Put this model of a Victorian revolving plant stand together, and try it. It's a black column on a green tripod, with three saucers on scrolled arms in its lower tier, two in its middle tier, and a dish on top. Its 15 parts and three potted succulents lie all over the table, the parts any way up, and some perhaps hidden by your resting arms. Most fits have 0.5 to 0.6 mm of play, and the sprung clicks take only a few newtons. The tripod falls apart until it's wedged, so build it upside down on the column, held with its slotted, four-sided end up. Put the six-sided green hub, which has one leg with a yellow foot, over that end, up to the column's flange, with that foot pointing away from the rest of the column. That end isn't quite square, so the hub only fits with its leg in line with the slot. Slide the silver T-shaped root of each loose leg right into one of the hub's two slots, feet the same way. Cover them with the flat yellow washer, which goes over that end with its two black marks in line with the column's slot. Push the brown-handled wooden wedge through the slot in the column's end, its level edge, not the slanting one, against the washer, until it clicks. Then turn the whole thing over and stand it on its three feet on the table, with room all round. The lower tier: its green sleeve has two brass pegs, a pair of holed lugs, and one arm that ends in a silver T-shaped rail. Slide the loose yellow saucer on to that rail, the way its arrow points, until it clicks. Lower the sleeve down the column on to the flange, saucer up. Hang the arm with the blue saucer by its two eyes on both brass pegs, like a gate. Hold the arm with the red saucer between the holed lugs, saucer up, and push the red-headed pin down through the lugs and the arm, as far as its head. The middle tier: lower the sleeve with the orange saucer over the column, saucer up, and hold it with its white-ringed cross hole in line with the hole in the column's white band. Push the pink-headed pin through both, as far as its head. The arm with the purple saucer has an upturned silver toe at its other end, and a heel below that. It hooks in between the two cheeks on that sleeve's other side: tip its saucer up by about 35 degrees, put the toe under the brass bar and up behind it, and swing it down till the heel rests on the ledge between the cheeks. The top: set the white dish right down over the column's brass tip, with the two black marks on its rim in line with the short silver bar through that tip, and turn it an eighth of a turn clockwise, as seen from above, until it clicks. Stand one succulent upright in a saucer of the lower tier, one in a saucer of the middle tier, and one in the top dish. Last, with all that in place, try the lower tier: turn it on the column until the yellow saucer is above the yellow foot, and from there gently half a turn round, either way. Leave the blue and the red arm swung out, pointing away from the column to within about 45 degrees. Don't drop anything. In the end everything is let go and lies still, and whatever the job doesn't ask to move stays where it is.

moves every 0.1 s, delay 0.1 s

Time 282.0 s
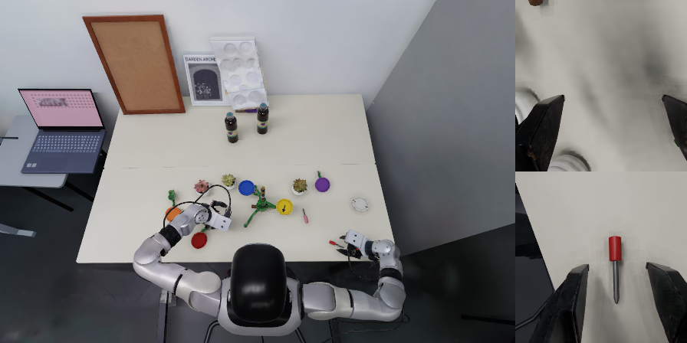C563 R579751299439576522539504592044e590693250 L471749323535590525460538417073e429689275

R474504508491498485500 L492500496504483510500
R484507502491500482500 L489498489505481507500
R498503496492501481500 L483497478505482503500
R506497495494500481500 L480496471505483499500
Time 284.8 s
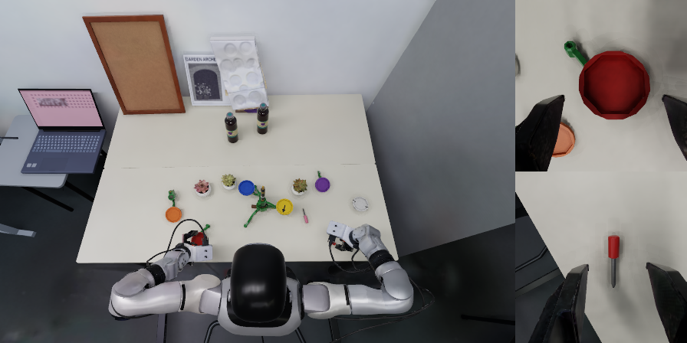C563 R578746299476597507539503592044e588676255 L449746298517586548497549413073e430667252

hold
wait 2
R498506500
R497512501500499499500
R496516502 L500505503501500499500
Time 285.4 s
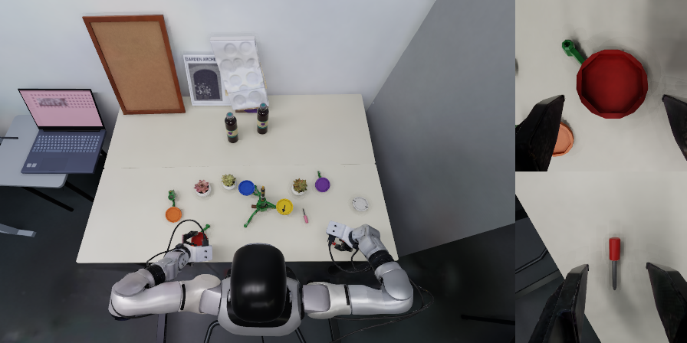C563 R577748300475596508540502592044e589678255 L449747298517586548497549413073e430667252

R498516501499498498500 L501509505502500499500
R499514499499498498500 L501510506
R500513498 L500509505
R501511499 L500507505
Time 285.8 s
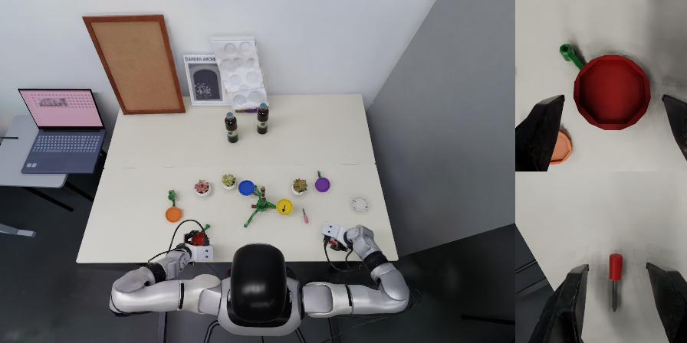C563 R575753300475597507538503593044e590685255 L450750299518585549498550414073e429670254

R499510501 L500507505
R500510501 L501507505
R500509500 L502507505
R501506500 L501504504
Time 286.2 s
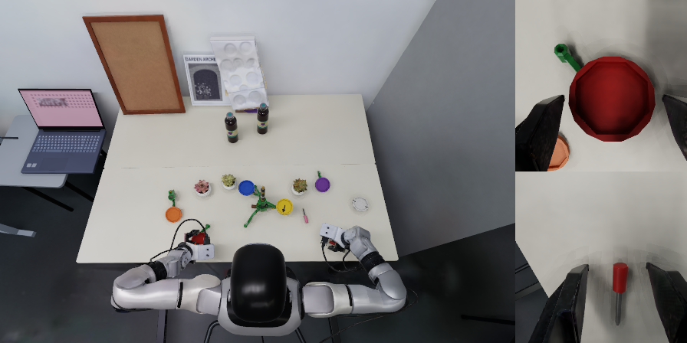C563 R574757300475597507537503593044e590688255 L450752300517585549498550414073e428672255

R501502500 L502503503
R501500501500499499460 L503500502500501499460e500501501
R501500500500500499460 L503500502500501499460
R500500500 L500500500500500500460
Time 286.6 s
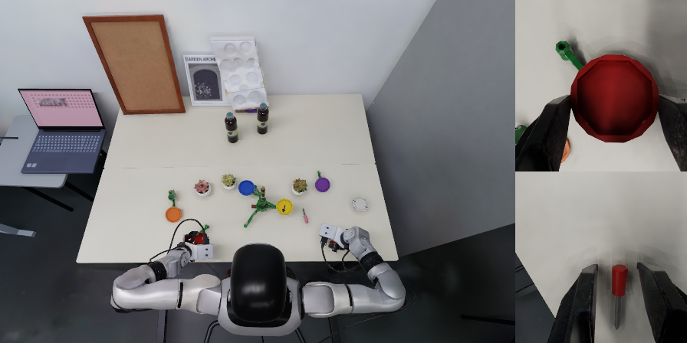C563 R574757300476597507537502593010e590689256 L448752300516586549498550413061e428672255

R500500500500500500520 L500500500500500500460
R501500500500500500521 L499500498499500500460
R500500500500500500514
hold
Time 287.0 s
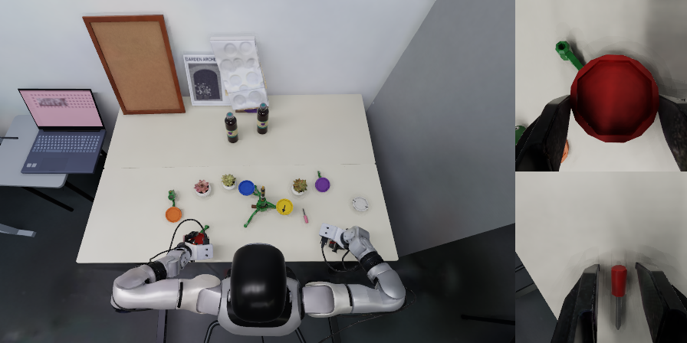C563 R574757300476597507537503593029e590689256 L449752300516586549498550413061e428672255

hold
hold
R497496507499500498515
R493492513498499495515
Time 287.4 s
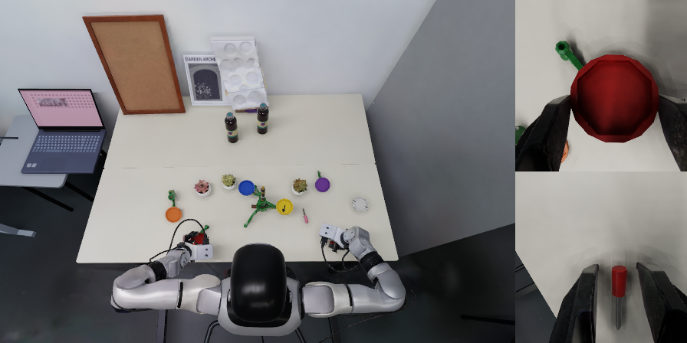C563 R574757301477597507538502593035e590689257 L448752300516586549498550413061e428672255

R494488511496499490509
R498488502494499486500
R507480489494499484500
R514474480494498483500
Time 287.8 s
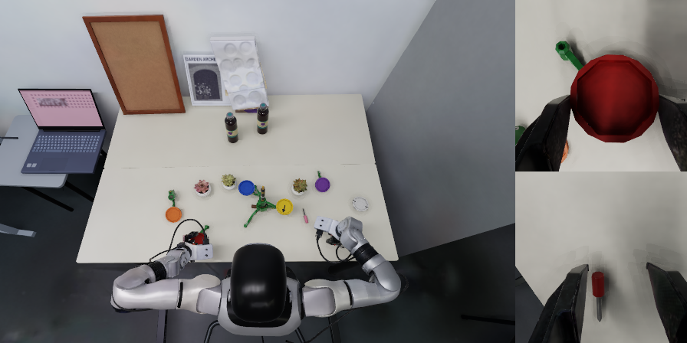C563 R573751304489599502536502593044e589689261 L448752300516586549498550413061e428672255

R512480484496499488500
R502491494498499496500
R499498499
hold
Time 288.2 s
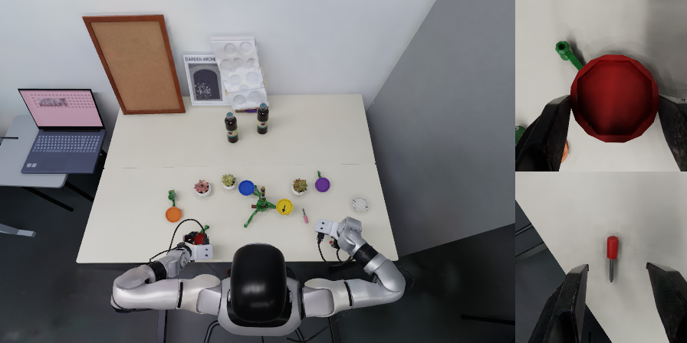C563 R576746300499600498536502593044e589685261 L448752300516586549498550413061e428672255

hold
hold
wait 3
R499506501
R499512501501499500500
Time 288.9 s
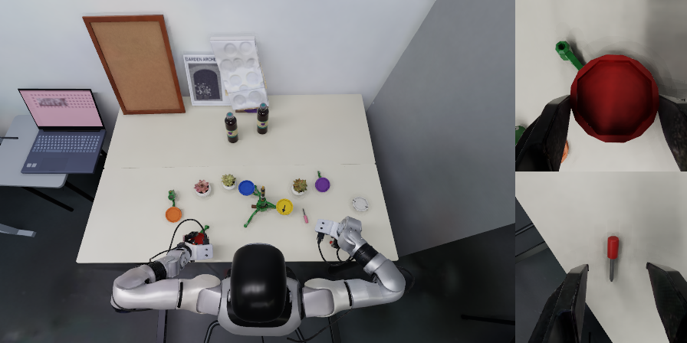C563 R575746300499600498535503594044e589686261 L448752300516586549498550413061e428672255

R499516500
R501517499
R501515500
R501513499
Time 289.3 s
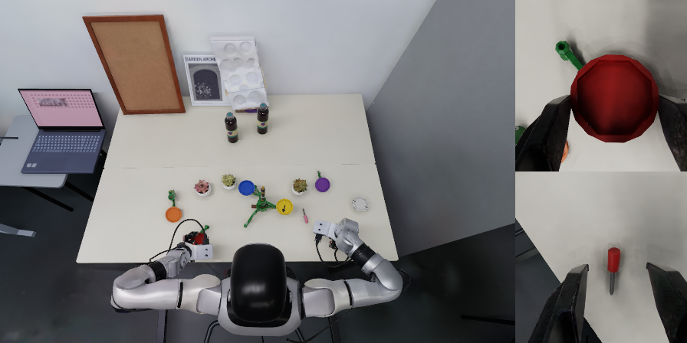C563 R575751300499600499534502594044e589689262 L448752300516586549498550413061e428672255

R501511499
R501511498
R501510499
R501510498
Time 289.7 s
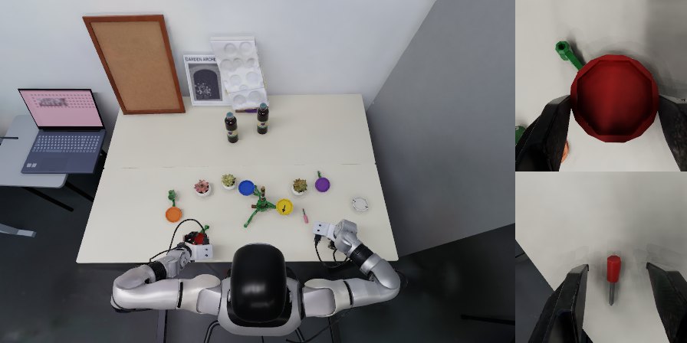C563 R575754301499600499535502594044e589691262 L448752300516586549498550413061e428672255

R500507499
R500504498
R500502498500499500460
R500501499500499500460
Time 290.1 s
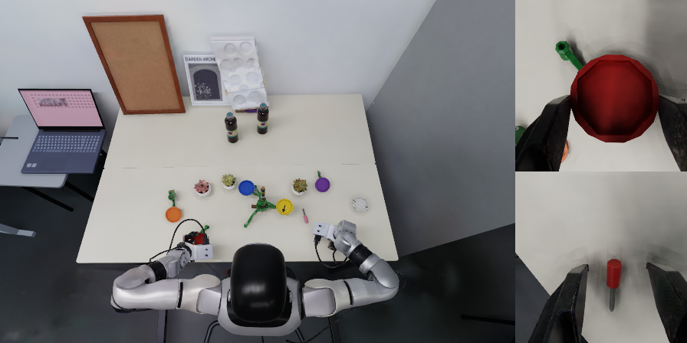C563 R575756300499600499535502594030e589692262 L448752300516586549498550413061e428672255

R500501499500499500470
R500501499500500500489
R500501499500500500491
R500501499500500500491
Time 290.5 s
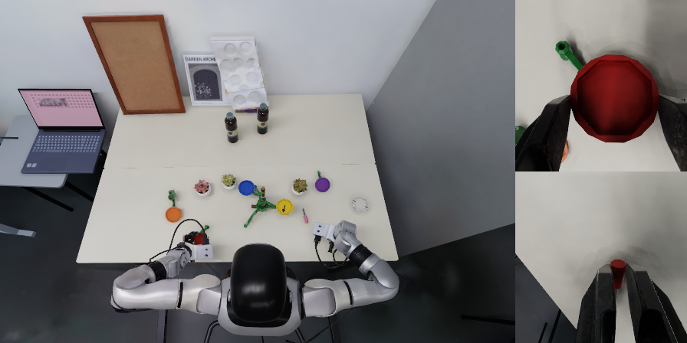C563 R575756300499600499535501594010e589692262 L448752300516586549498550413061e428672255

R500501499500500500491
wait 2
R500497499
R500494499
R499486499
R499478501
R498470501
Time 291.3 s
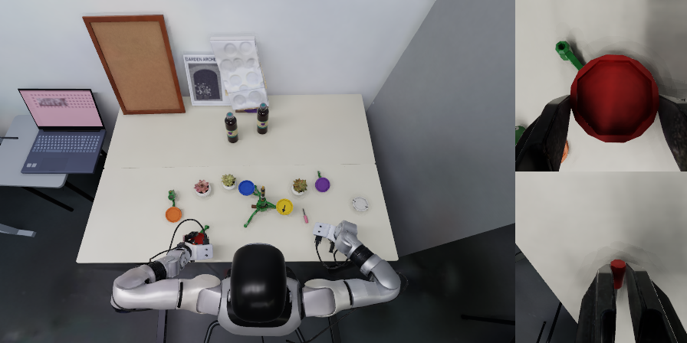C563 R576753300500600499534501594010e589689261 L448752300516586549498550413061e428672255

R498465501
R497476501
R496488501
R497497501
